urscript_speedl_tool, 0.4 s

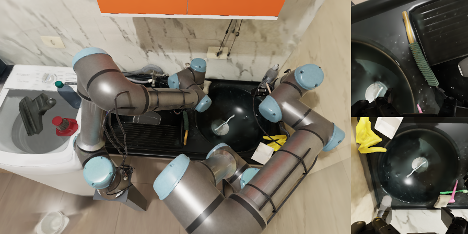R 400 690 526, 2 89 45, -100 0 6, 87. L 114 937 626, 1 99 -10, -92 5 39, 77. Camera 1039, 0 86 51, 100 -1 0

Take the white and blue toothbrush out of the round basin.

speedl(in_tool([0.000, 0.000, 0.000, 0.00, 0.00, 0.00]), a=5) # right
rq_move(1) # right
speedl(in_tool([-0.182, -0.163, 0.183, -0.06, -0.07, 0.53]), a=5) # left
rq_move(33) # left
